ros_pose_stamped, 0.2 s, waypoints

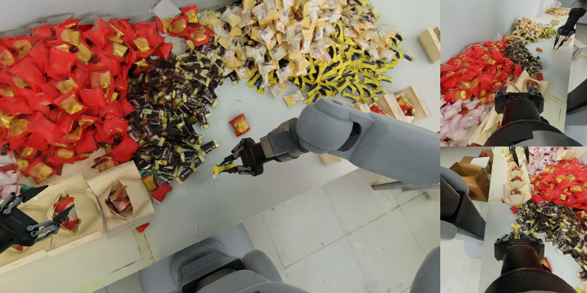R 289 -126 125, 3 49 -87, 100 -8 0, 18. L 362 255 153, 35 -56 -75, -85 -53 0, 70. Camera 265 38 801, 11 -25 -96, -37 -91 19
right_pose: {position: {x: 0.2892, y: -0.1259, z: 0.1249}, orientation: {x: -0.709, y: -0.657, z: -0.186, w: 0.175}}
right_gripper: {position: 0.0176}
left_pose: {position: {x: 0.3617, y: 0.2549, z: 0.1532}, orientation: {x: 0.818, y: -0.450, z: 0.312, w: 0.173}}
left_gripper: {position: 0.0702}

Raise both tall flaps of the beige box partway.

right_pose: {position: {x: 0.2109, y: 0.0360, z: 0.1243}, orientation: {x: -0.700, y: -0.672, z: -0.175, w: 0.166}}
right_gripper: {position: 0.0130}
left_pose: {position: {x: 0.4039, y: 0.2114, z: 0.1359}, orientation: {x: 0.724, y: -0.627, z: 0.220, w: 0.188}}
left_gripper: {position: 0.0509}
